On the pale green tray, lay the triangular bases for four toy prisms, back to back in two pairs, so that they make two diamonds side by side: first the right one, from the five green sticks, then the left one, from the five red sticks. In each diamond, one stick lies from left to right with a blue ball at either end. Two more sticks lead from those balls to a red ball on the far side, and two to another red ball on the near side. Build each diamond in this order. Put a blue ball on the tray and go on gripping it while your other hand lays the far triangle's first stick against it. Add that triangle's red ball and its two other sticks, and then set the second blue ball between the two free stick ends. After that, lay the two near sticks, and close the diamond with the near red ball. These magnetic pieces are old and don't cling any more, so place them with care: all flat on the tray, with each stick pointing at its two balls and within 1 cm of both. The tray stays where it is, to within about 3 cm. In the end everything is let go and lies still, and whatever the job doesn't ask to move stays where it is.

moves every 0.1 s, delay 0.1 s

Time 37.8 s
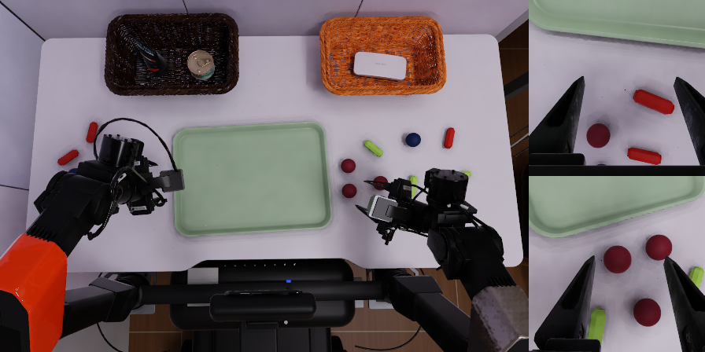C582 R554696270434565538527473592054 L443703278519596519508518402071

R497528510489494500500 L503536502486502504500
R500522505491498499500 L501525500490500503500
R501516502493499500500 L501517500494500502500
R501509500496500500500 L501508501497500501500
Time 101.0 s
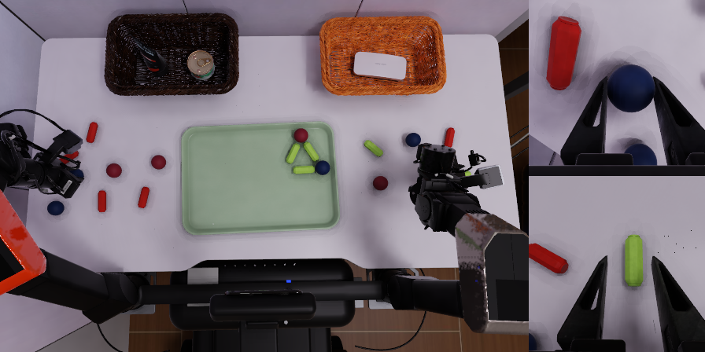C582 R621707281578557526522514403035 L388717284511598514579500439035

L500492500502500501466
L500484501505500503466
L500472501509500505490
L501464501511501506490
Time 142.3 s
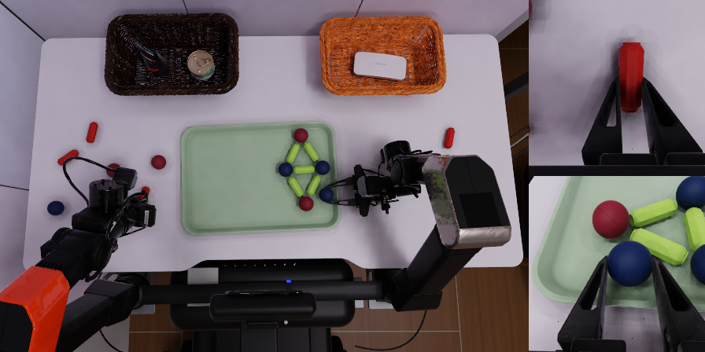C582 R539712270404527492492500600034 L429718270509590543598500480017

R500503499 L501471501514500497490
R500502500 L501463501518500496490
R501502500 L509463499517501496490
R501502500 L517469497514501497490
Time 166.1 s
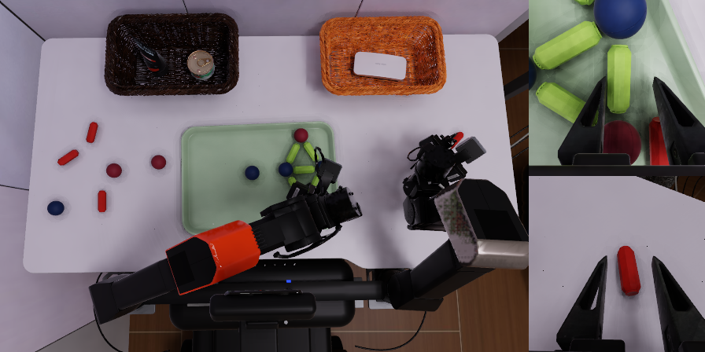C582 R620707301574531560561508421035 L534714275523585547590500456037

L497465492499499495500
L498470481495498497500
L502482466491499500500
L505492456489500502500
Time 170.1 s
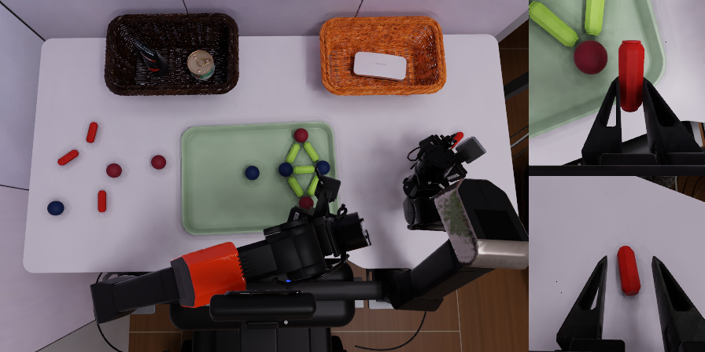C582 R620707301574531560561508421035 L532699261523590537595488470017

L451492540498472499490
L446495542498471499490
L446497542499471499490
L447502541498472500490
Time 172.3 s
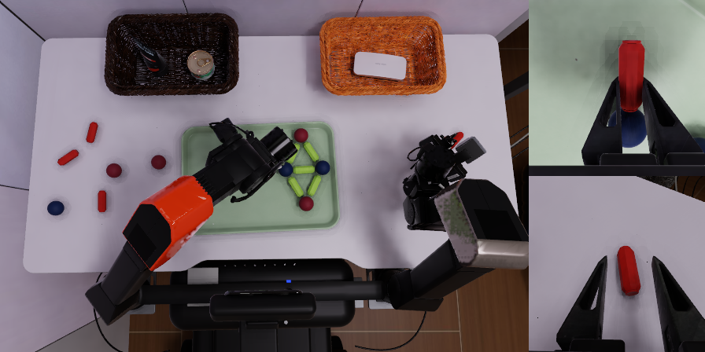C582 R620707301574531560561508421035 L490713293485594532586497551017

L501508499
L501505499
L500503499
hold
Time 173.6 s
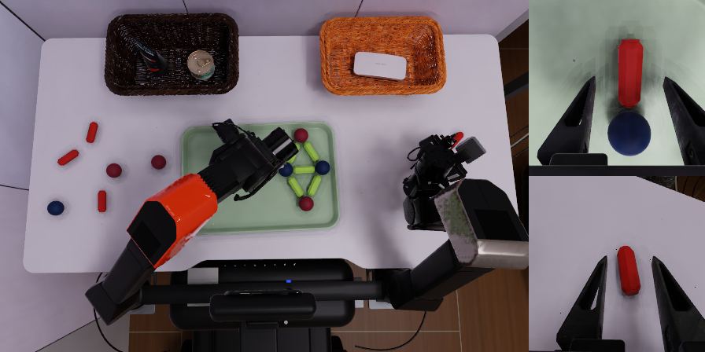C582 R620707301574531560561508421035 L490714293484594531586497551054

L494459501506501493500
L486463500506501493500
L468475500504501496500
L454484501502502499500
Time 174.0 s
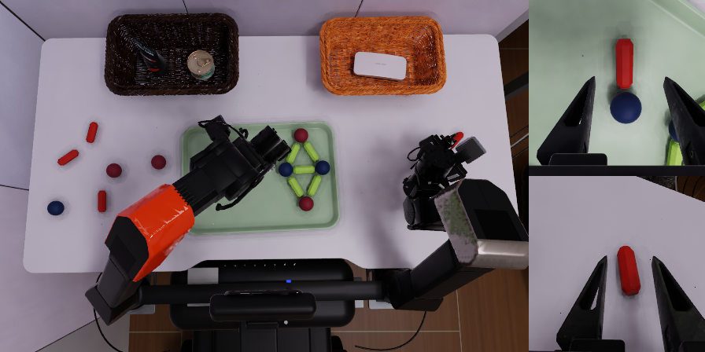C582 R620707301574531560561508421035 L487702293492592537587488549054

L438490501501501501500
L431492501501501500500
L426497500501501500500
L425501500501501500500
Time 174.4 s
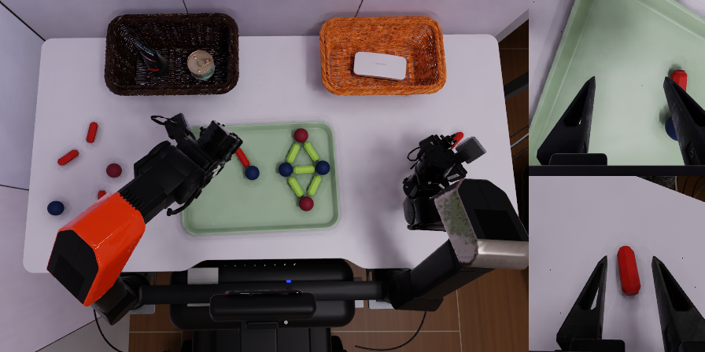C582 R620707301574531560561508421035 L465701293493592537589489544054

L435505499
L443507499501499500500
L462510499500500501500
L473513499498499502500
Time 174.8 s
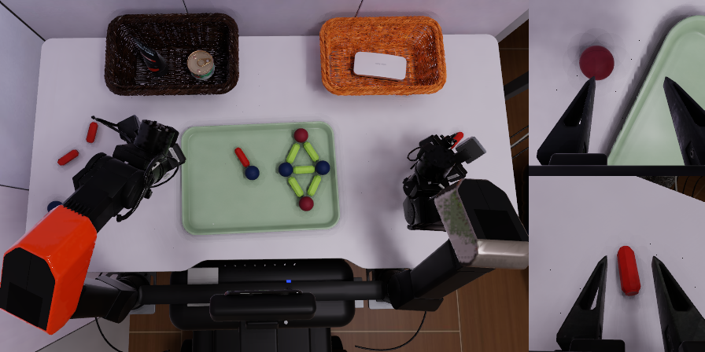C582 R620707301574531560561508421035 L443704293493592538590490542054

L489512500497500501500
L494511500497499501500
L498507500
L499503500
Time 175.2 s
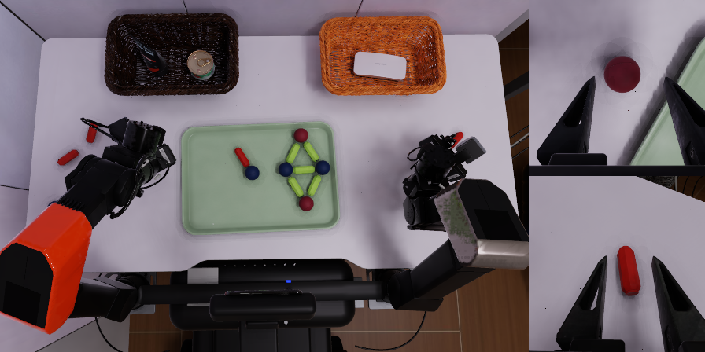C582 R620707301574531560561508421035 L438707292492593535590492542054

hold
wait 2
L499507501497500501500
L499512501496500502500
L499519500494500503500
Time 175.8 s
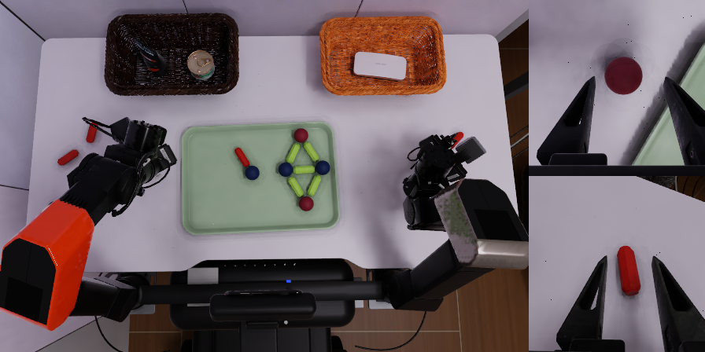C582 R620707301574531560561508421035 L438709293492594533590493542054

L499522499493500503500
L499519499494500503500
L499513500496500502500
L500506500
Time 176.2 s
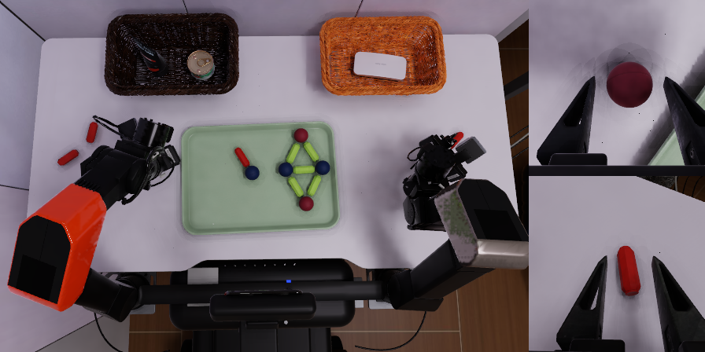C582 R620707301574531560561508421035 L438716292489596526591499542054

hold
hold
hold
L500500501500500500460
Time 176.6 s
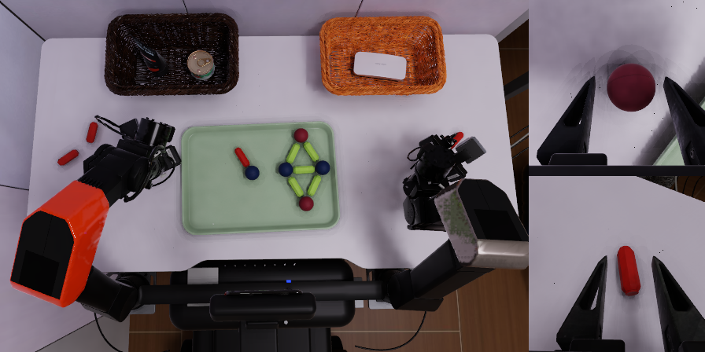C582 R620707301574531560561508421035 L438717292488596525591500542054

L500500501500500500460
L500500500500500500460
L500500500500500500466
L500492500502500499466
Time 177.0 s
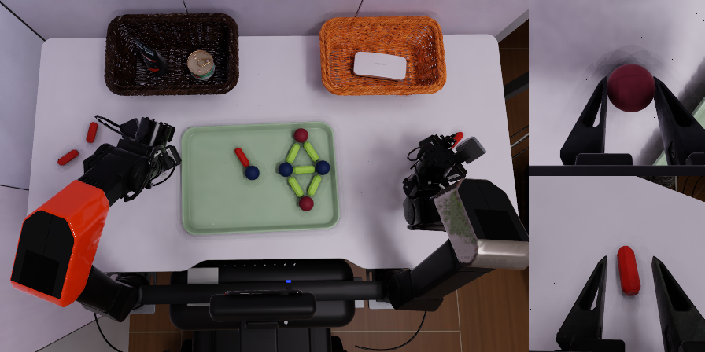C582 R620707301574531560561508421035 L438717292488596525591500542035

L500484500505500498466
L501471501509500497490
L501463501511500496490
L511464503510500496490
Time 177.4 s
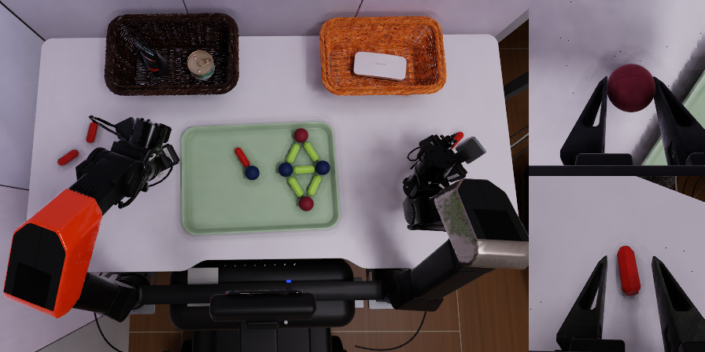C582 R620707301574531560561508421035 L438711293490595531590495542035

L521469506508500496490
L542478511504502498490
L556486513
L572496517499503500490
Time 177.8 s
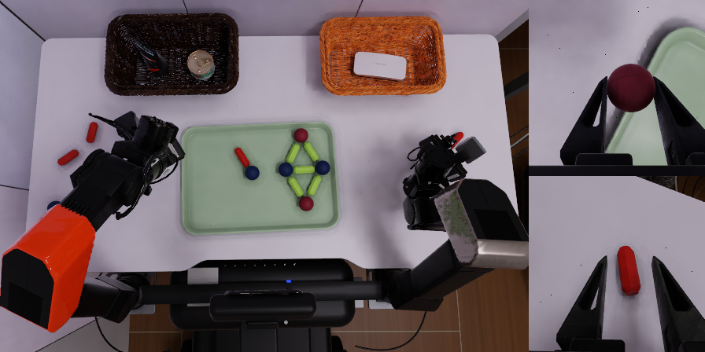C582 R620707301574531560561508421035 L448700296493592540589488543035

L578504518498503501490
L571510517497503502490
L562515514497503502490
L542520510497502502490
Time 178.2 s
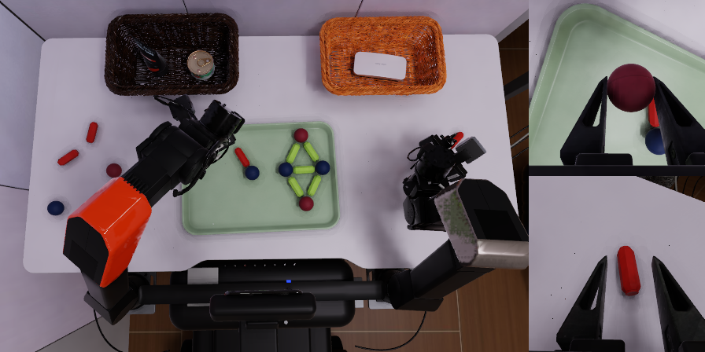C582 R620707301574531560561508421035 L474698303494592539590488542035

L528523506497502503490
L512520501496501504490
L505515500497500503490
L502508499
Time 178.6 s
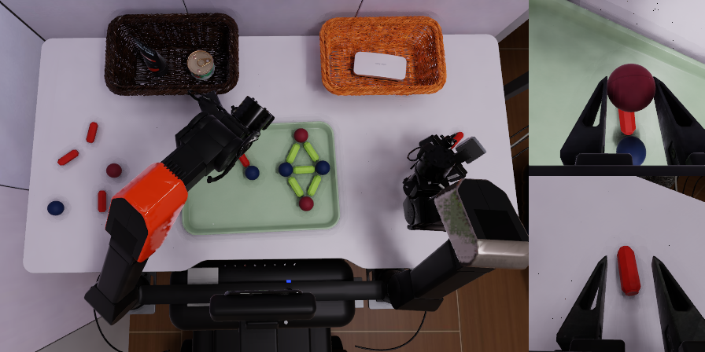C582 R620707301574531560561508421035 L483706305491593535591493541035

L501503499
hold
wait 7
L500504500
L499509500499501501490
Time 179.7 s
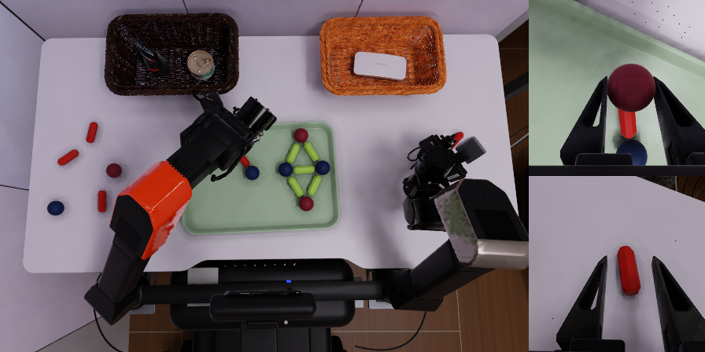C582 R620707301574532560561508421035 L483707305490593534591494541035

L499515499497501502490
L499518500497500502490
L499518501497500503490
L499515500497500503490
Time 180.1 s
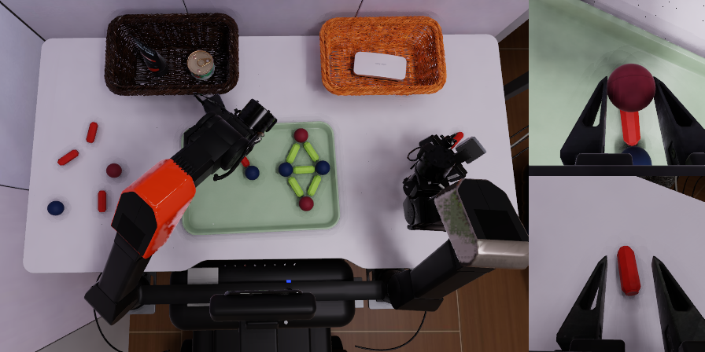C582 R620707301574532560561508421035 L483711305489594533591497541035

L499510500497500502490
L499506501
L499504501
L499502500
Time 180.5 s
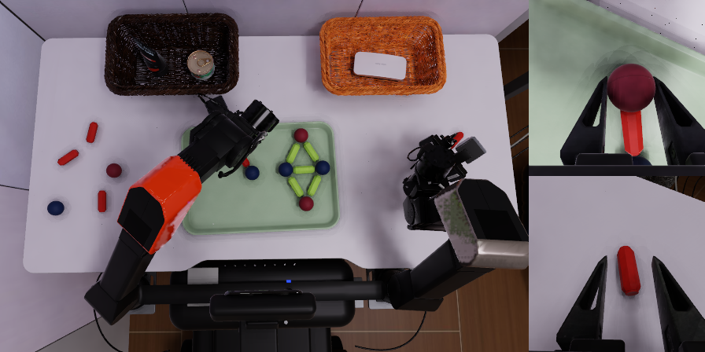C582 R620707301574532560561508421035 L483714305487594530591499541035

L499502500
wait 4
L499501501500500500516
L499500501500500500516
L500492501502500499514
L501484501503500497500
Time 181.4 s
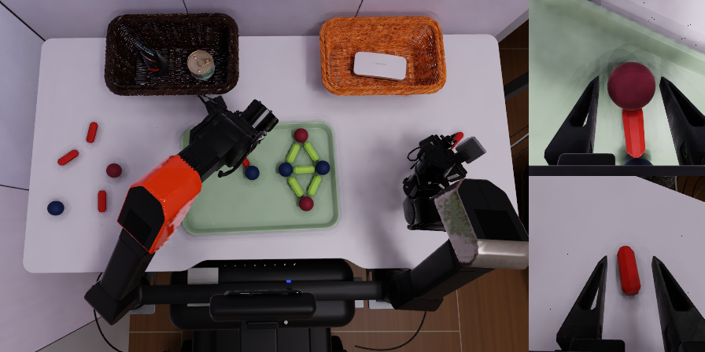C582 R620707301574532560561508421035 L483715305487595530591500540049

L501472500505500495500
L501462500507500494500
L492463497507501495500
L484469493506502496500
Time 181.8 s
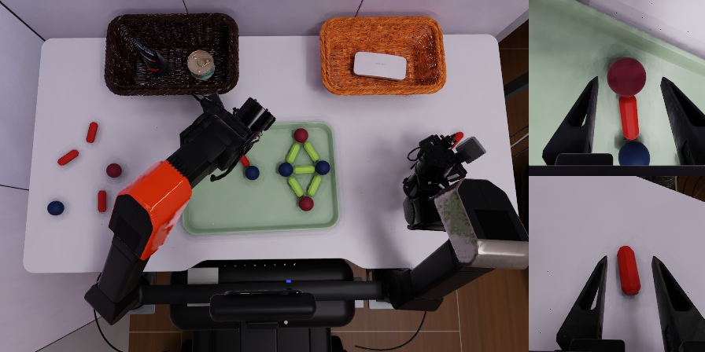C582 R620707301574532560561508421035 L483706305492593535591493540050

L465478485505504500500
L452484480505505502500
L438487473505505503500
L431487470506506504500
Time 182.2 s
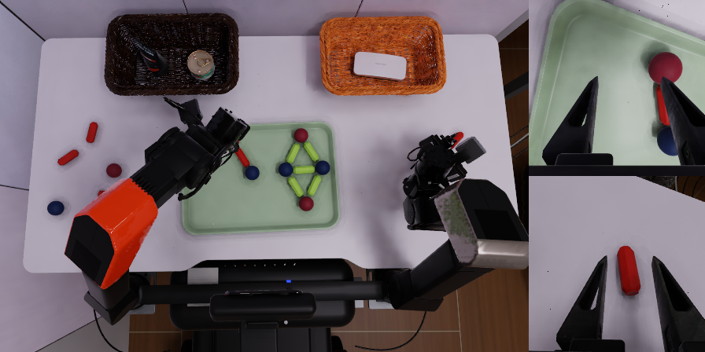C582 R620707301574532560561508421035 L470701299493591540594493532050

L427489469506507504500
L428490469506506503500
L428495468506506503500
L429498468507506504500
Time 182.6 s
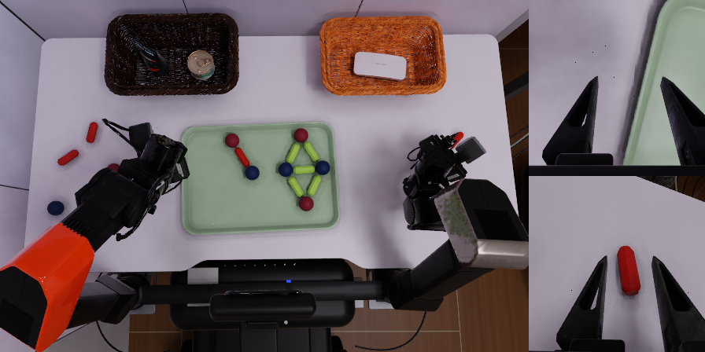C582 R620707301574532560561508421035 L443700288492589545598499520050

L429501467507505504500
L429503468507504503500
L437504472506502503500
L445505476506500503500
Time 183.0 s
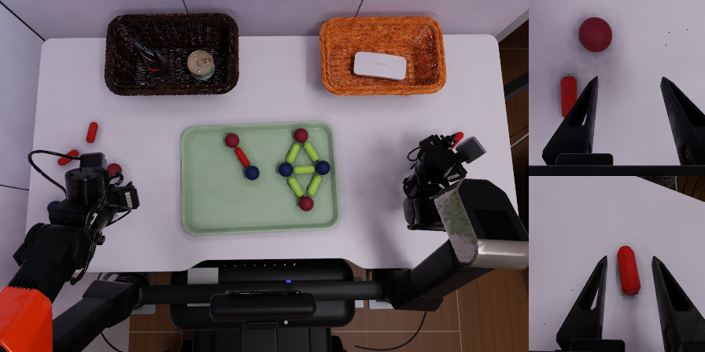C582 R620707301574532560561508421035 L418702276493586551600504507050

L462508484502499502500
L473512488498497500500
L488512495496499499500
L494512497495498498500
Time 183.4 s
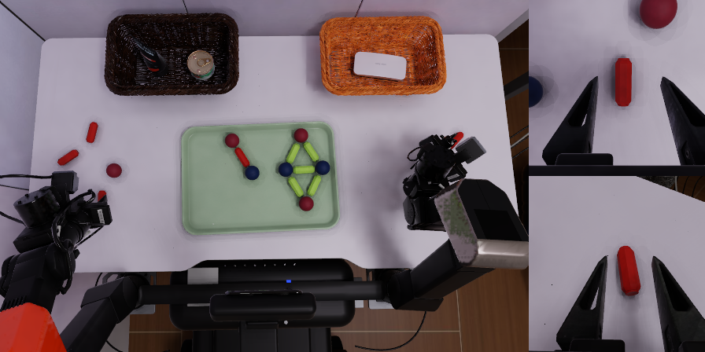C582 R620707301574532560561508421035 L404705270492585553600506505050

L499508499496500499500
L500504500
hold
hold
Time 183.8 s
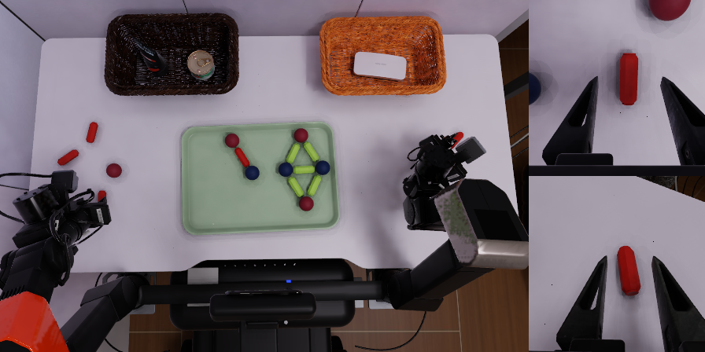C582 R620707301574532560561508421035 L404708269493587549600504506050

hold
hold
L500507500497500499487
L501513500494500498487
L501521500490500497492
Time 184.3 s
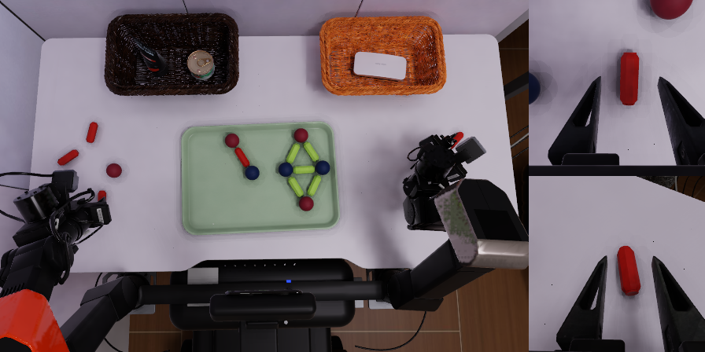C582 R620707301574532560561508421035 L404709269494588547600504506042

L501525500488500496500
L501521500490500497500
L501514501493500498500
L501506501497501499500
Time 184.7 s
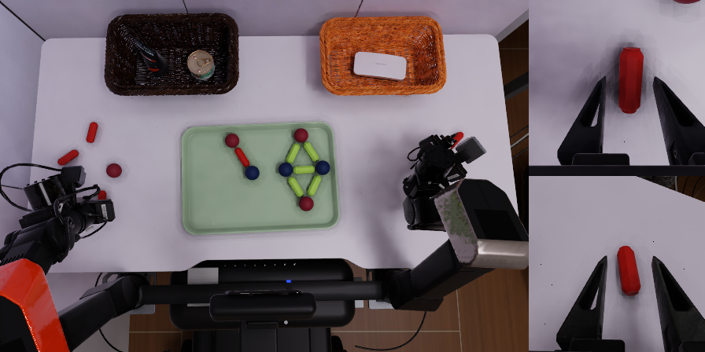C582 R620707301574532560561508421035 L404717268497594535600501506037

L500502501
hold
hold
hold
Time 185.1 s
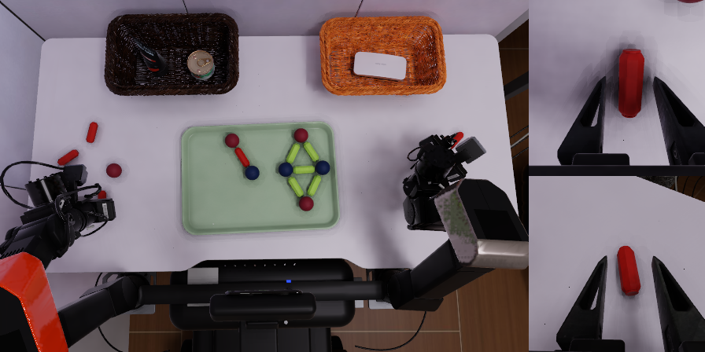C582 R620707301574532560561508421035 L404718269498594534600500505037

L501500501500500500463
L501500501500500500463
L500500501500500500477
L500500501500500500484
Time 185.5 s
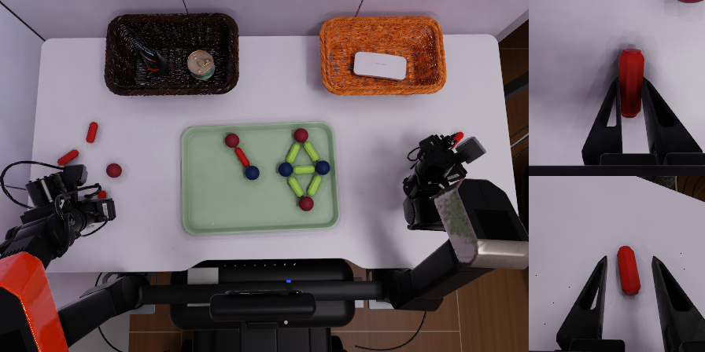C582 R620707301574532560561508421035 L404718269498594534600500505017

L500492501504500501484
L500484501508500502484
L500470501514500505490
L500462501518500506490
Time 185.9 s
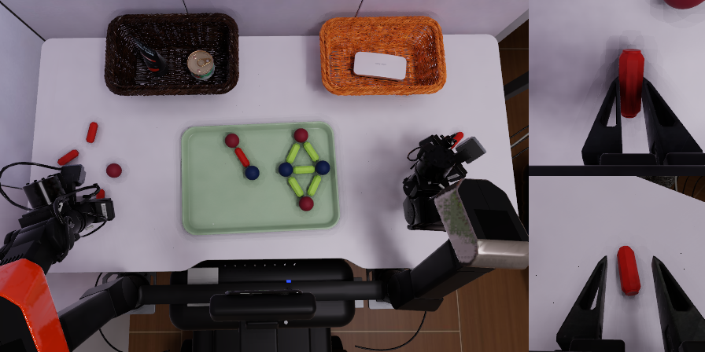C582 R620707301574532560561508421035 L404715269497592539600502505017

L508463503517501505490
L516468505513503504490
L532478510506507502490
L545486514501510500490
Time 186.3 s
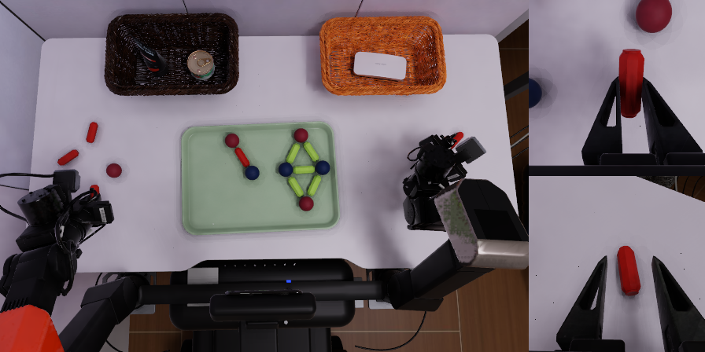C582 R620707301574532560561508421035 L408703271492583555600507505017

L559491517498515498490
L566494519496516498490
L569496520495516499490
L570499521495516499490
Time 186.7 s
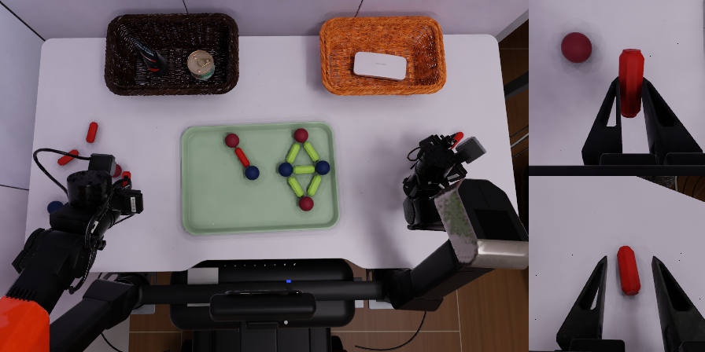C582 R620707301574532560561508421035 L429698278502584555599504490017

L569504521495516499490
L568507520494515499490
L567510519494515500490
L567512520495514499490
